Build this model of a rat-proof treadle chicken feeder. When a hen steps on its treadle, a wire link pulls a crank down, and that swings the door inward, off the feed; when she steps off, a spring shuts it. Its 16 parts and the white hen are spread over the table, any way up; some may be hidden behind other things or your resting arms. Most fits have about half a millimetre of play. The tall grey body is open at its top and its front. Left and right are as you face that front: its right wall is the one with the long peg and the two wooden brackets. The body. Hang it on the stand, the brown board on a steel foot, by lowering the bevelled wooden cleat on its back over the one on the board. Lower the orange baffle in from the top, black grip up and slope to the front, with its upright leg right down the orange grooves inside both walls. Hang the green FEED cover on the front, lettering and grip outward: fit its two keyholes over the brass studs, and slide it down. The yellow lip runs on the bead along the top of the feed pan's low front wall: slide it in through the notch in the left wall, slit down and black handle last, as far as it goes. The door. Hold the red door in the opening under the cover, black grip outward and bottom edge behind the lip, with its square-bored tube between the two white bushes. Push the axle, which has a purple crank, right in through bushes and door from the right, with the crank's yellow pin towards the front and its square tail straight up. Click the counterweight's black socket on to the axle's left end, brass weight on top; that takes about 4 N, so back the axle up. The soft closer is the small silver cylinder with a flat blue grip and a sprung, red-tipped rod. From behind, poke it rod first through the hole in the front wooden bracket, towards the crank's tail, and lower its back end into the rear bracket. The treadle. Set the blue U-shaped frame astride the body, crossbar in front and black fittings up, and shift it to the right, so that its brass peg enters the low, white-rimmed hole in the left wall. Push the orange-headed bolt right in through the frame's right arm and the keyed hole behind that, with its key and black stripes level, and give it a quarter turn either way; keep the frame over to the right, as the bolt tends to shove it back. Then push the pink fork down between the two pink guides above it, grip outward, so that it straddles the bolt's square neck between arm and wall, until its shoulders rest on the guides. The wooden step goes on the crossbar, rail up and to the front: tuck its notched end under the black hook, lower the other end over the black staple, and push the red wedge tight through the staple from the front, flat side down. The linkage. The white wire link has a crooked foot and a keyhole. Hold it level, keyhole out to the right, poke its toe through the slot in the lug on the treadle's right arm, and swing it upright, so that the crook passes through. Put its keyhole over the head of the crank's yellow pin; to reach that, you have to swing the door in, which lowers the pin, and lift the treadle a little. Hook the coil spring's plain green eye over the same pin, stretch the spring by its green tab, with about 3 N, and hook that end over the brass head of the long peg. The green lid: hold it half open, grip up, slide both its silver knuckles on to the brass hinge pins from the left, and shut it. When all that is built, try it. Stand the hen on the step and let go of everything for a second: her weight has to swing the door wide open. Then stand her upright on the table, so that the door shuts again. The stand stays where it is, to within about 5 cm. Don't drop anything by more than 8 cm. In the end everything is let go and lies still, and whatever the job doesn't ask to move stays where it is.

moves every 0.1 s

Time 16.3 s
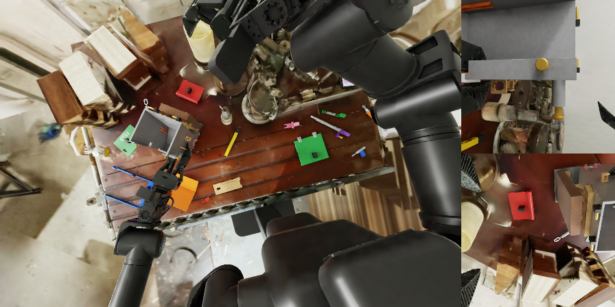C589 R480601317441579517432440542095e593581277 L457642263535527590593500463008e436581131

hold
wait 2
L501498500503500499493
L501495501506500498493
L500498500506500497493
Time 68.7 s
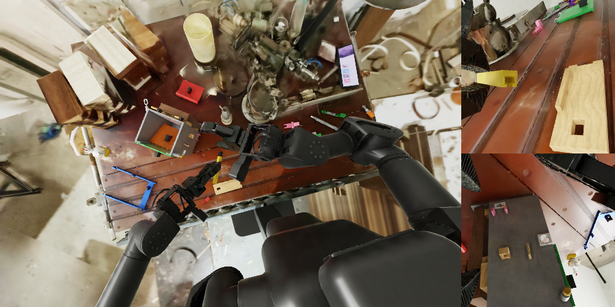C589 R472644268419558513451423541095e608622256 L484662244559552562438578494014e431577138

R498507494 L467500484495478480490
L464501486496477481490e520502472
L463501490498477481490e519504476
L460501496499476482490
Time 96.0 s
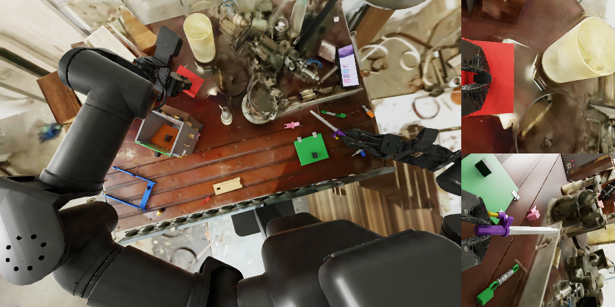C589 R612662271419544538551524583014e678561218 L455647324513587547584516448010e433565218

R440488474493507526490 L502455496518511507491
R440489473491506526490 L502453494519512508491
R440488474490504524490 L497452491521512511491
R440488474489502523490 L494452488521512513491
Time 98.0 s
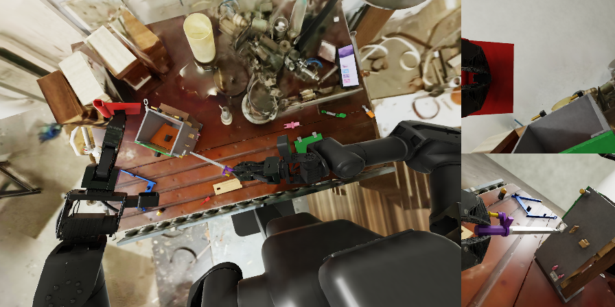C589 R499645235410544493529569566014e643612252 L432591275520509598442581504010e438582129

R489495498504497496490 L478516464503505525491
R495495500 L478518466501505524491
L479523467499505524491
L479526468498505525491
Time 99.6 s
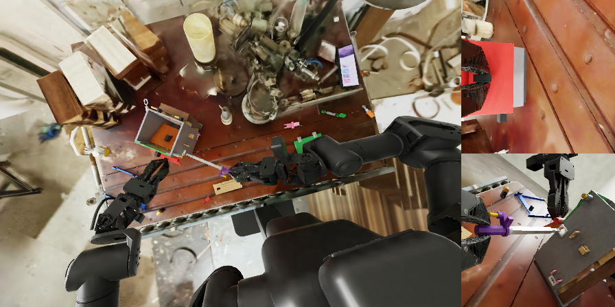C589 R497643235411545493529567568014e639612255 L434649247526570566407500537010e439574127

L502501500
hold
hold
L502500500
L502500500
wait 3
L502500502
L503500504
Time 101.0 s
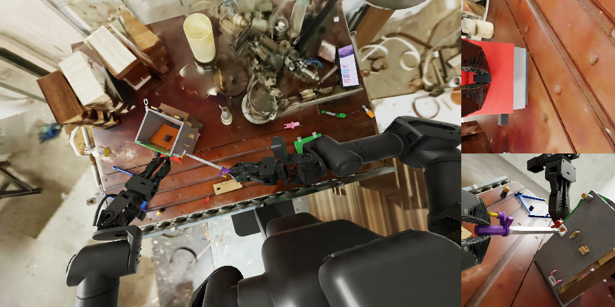C589 R497643235411545493529567568014e639612255 L436650249526570566407500537010e437574128

L502499504
L502499505501500500491
L503499506
L503499506
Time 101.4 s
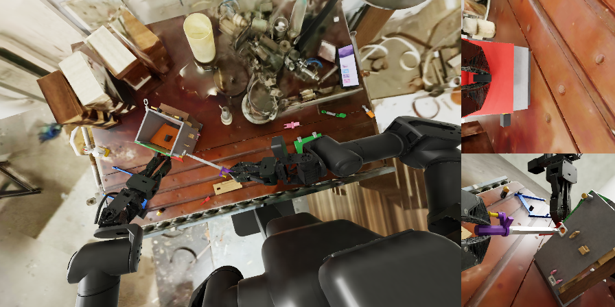C589 R497643235411545493529567568014e639612255 L437650251526570566407500537010e436574129

L503499506
L502499504
L502499504501500499491
L502499505
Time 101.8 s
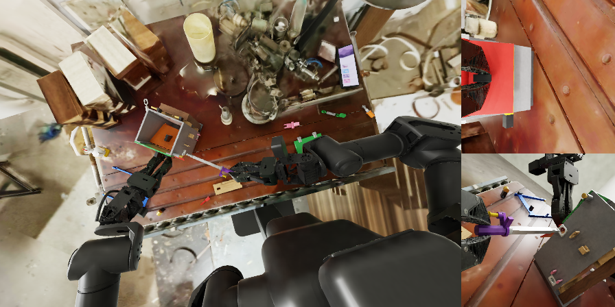C589 R497643235411545493529567568014e639612255 L437649253527570567407500537010e435574130

L503499506502500499491
L503498506
L502499505502500499491
L502499504
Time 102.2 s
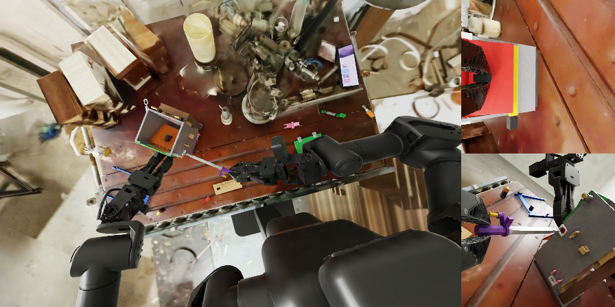C589 R497643235411545493529567568014e639612255 L438649255527568568407500537010e435575131

L502499504502500499491
L502497505504500498491
L502497505505500498491
L501499503505500498491
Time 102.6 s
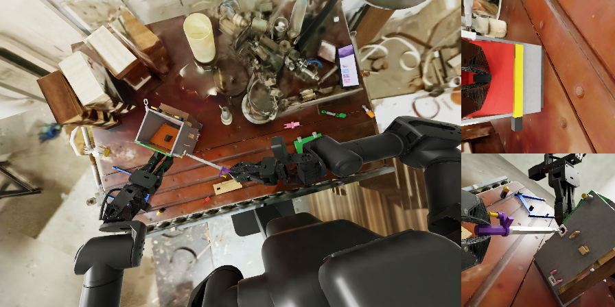C589 R497643235411545493529567568014e639612255 L439648257529563572407500537010e435576131

L501499502506500497491
L501500501506500497491
L500501501506500497491
L500501501507500497491
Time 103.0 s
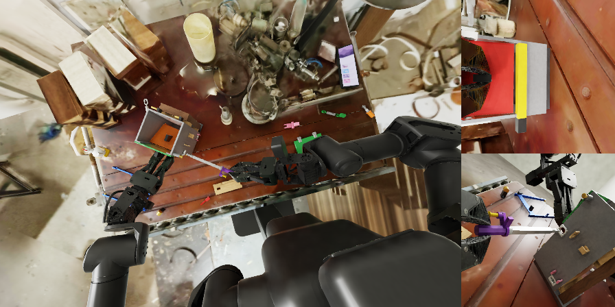C589 R497643235411545493529567568014e639612255 L439648258531555578407500537010e437578129

L500501501507500497491
L500502500506500496491
L500502501506500497491
L500502501507500497491
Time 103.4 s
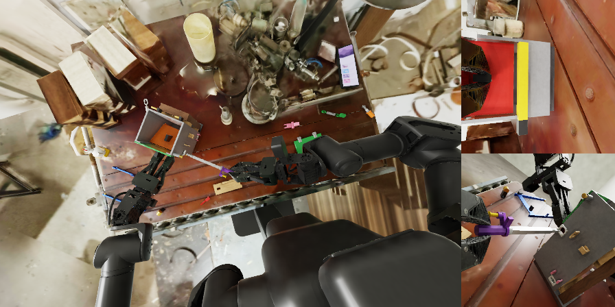C589 R497643235411545493529567568014e639612255 L440648258533545583407500538010e437580129

L501502501507500497491
L500503501506500497491
L501503501506500497491
L500504500504500498491
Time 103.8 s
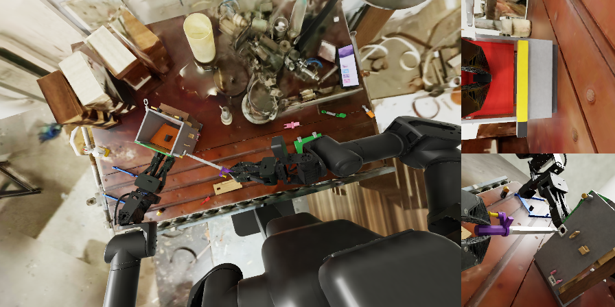C589 R497643235411545493529567568014e639612255 L440648258535536587407500537010e438584129

L499505498
L499504498
L500503498
L500502499
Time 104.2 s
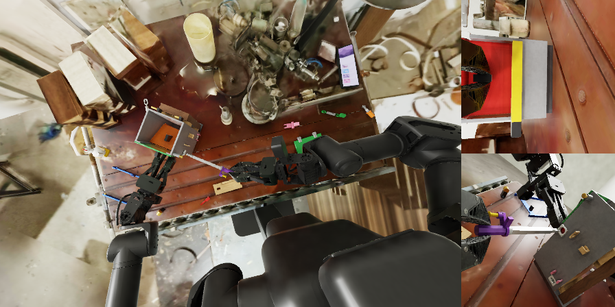C589 R497643235411545493529567568014e639612255 L439650258535535587407501537010e438585129

hold
hold
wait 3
L500499501501500500491
hold
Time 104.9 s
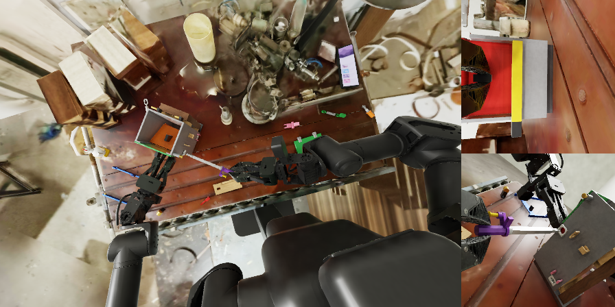C589 R497643235411545493529567568014e639612255 L439650258535535587407500537010e438585130

hold
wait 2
R499500502
R498499503
R497498503
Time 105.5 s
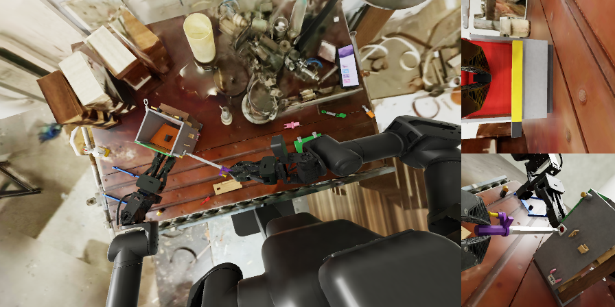C589 R496643236411545493529567568014e639612255 L439650258535535587407500537010e438585130

R497498502500499500490
R496499502
R495499503
R495499502
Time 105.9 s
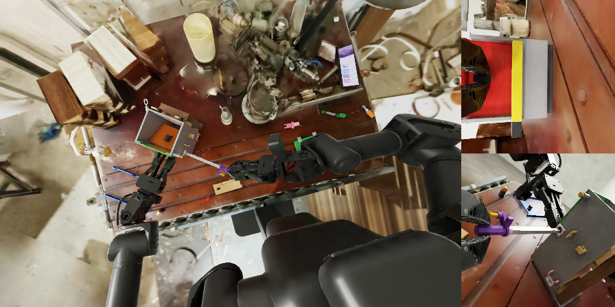C589 R495643237411545492528567568014e637612256 L439650258535535587407500537010e438585130

R496499502
R497499501
R497500501
R496500501
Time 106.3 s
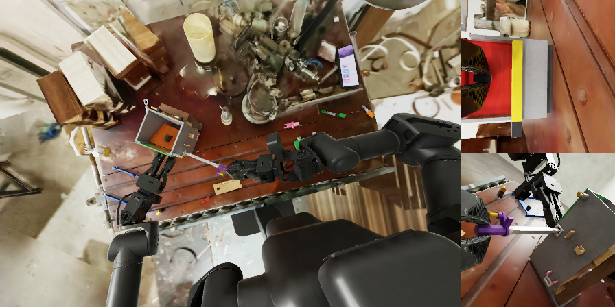C589 R494643237411545492528567568014e636612257 L439650258535535587407500537010e438585130

R495500501
R495500501
R497500501
R497499501
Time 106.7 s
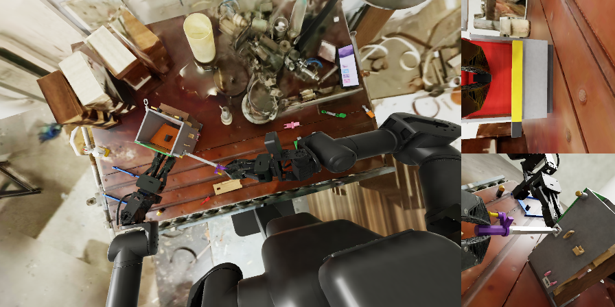C589 R492643237411545492528567568014e635613257 L439650258535535587407500537010e438585130

R496499502
R495499502
R495500502
R496500501
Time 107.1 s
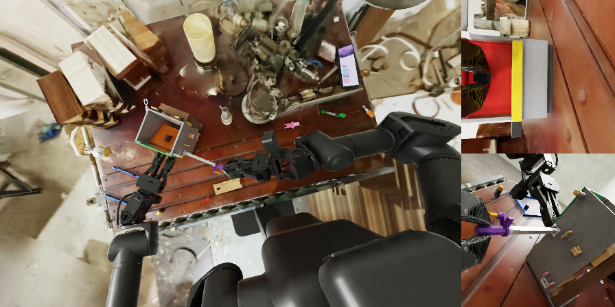C589 R491643238411545492528567568014e633613258 L439650258535535587407500537010e438585130

R496500501
R496500501
R496499501
R496499501
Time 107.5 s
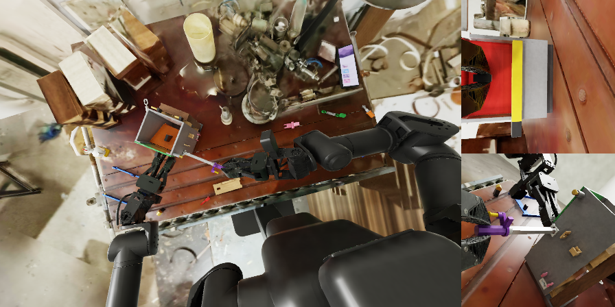C589 R489643239411545492528567568014e632613258 L439650258535535587407500537010e438585130

R497500501
R497500501
R497500501
R497499501
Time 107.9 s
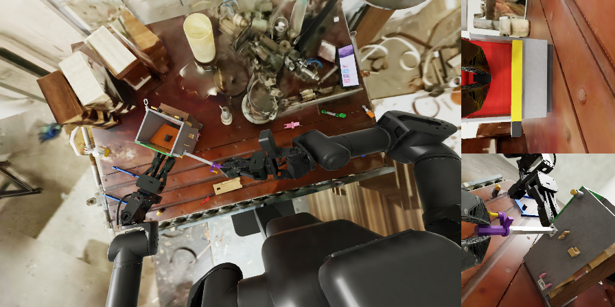C589 R488643239411545492528567569014e631613259 L439650258535535587407500537010e438585130

R497500501
R496500501
R495500502
R496500501
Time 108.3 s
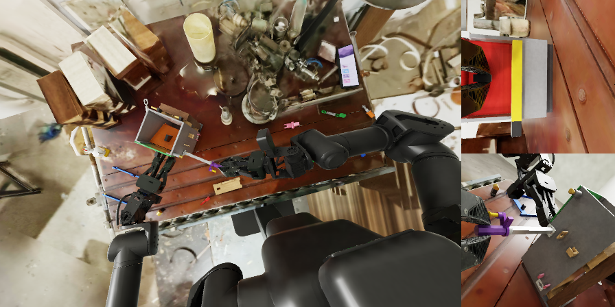C589 R487643240411545492528567569014e629614259 L439650258535535587407500537010e438585130

R497500501
R497500501
R497500501
R498500500
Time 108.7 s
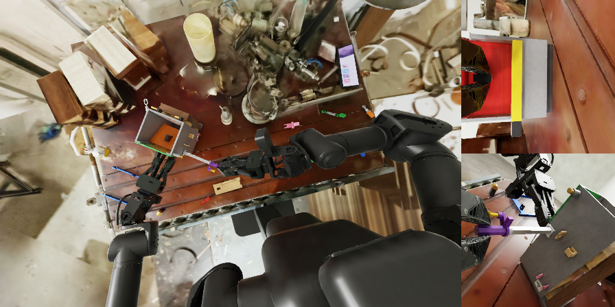C589 R486643240411545492528567569014e628614260 L439650258535535587407500537010e438585130

R497500501
R496500501
R497500501
R497500501
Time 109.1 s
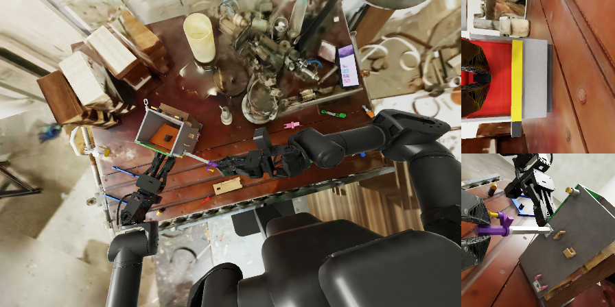C589 R485643241411545492528567569014e627614260 L439650258535535587407500537010e438585130

R496500501
R497500500
hold
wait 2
L500500500500500500514
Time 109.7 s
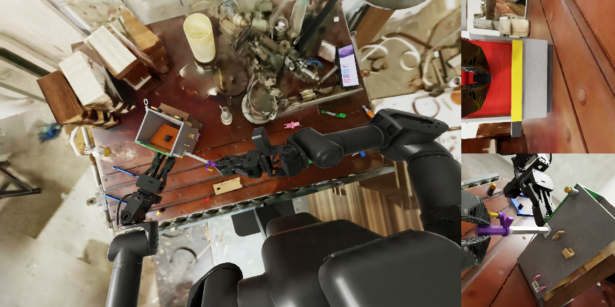C589 R484643241411545492528567569014e626614260 L439650258535535587407500537011e438585130

L500500500500500500513
L500500500500500500511
L500501500500500500505
hold
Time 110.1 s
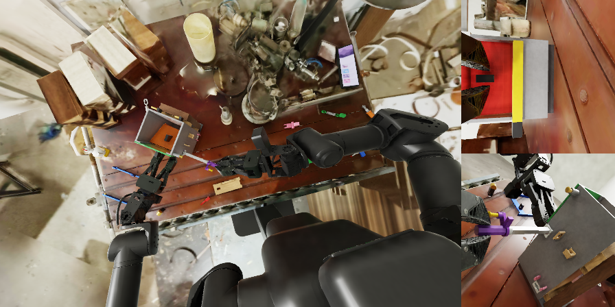C589 R484643241411546492528567569014e626614260 L440650258535534587407500537022e438585130

hold
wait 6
R495500503
R490500505
R487499505
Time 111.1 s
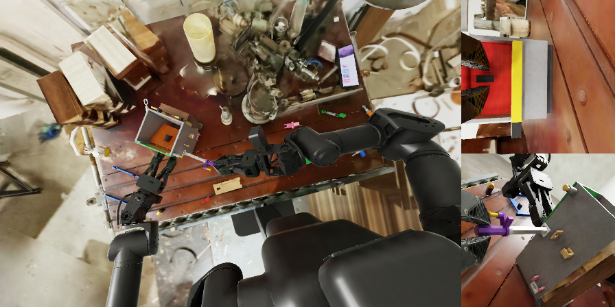C589 R482643242411546492528567568014e624614261 L440650258535535587407500537022e438585130

R486499506
R486499506
R487499506
R487499506
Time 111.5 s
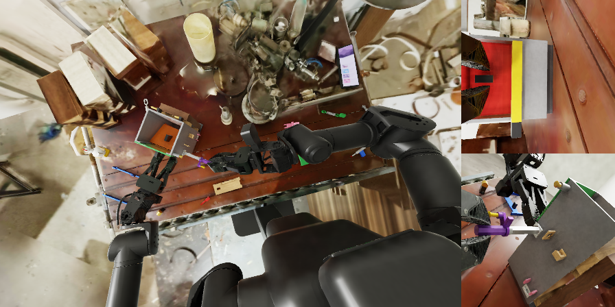C589 R476643244411546492528567568014e618614262 L440650258535535587407500537022e438585130

R487499506
R487499506
R487499506
R486499506
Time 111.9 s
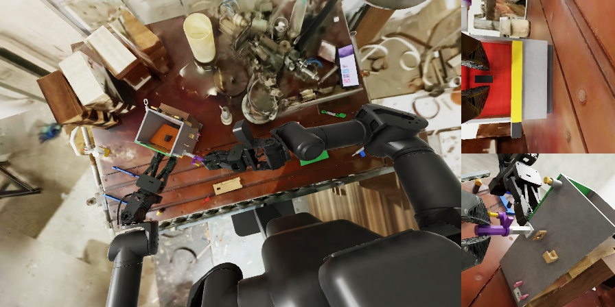C589 R471643246411546492528567568014e613614263 L440650258535535587407500537022e438585130

R486499506
R487499505
R487499505e487503499
R492499503e492503498
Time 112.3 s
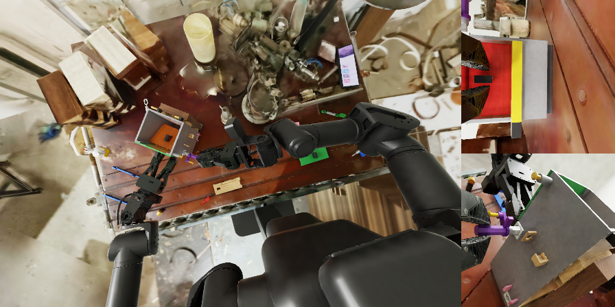C589 R466643248411546492528567569014e608614264 L440650258535535587407500537022e438585130

R497500501
hold
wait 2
R498500501
R497500502
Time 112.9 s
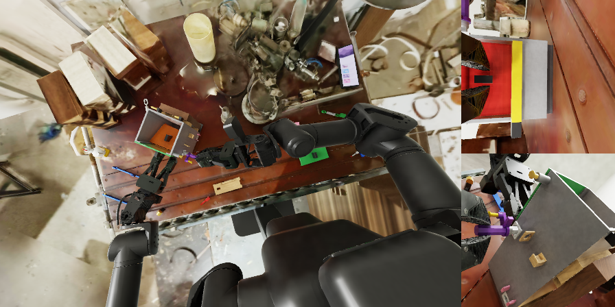C589 R465643248411546492528567568014e608615263 L440650258535535587407500537022e438585130

R496500502
R497499501
R498499501
R498500501
